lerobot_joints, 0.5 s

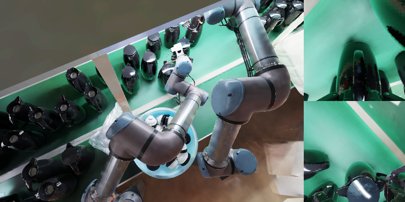R joints 68 -58 59 -90 -90 -69, 721 -395 268, 0 0 -100, -79 62 0, 87. L joints 30 -43 71 -161 -75 -16, 679 -324 157, 59 -39 -71, 55 83 0, 19. Camera 191 90 1016, 31 -13 -94, -39 -92 0
{"right_j1.pos": 67.9, "right_j2.pos": -58.1, "right_j3.pos": 59.0, "right_j4.pos": -90.3, "right_j5.pos": -90.3, "right_j6.pos": -68.6, "right_grip.pos": 100, "left_j1.pos": 29.8, "left_j2.pos": -42.7, "left_j3.pos": 71.3, "left_j4.pos": -160.9, "left_j5.pos": -74.5, "left_j6.pos": -15.6, "left_grip.pos": 22}

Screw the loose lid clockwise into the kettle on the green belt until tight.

{"right_j1.pos": 71.5, "right_j2.pos": -55.7, "right_j3.pos": 56.6, "right_j4.pos": -90.2, "right_j5.pos": -90.2, "right_j6.pos": -65.1, "right_grip.pos": 100, "left_j1.pos": 29.8, "left_j2.pos": -42.7, "left_j3.pos": 71.4, "left_j4.pos": -161.0, "left_j5.pos": -74.5, "left_j6.pos": -15.6, "left_grip.pos": 0}
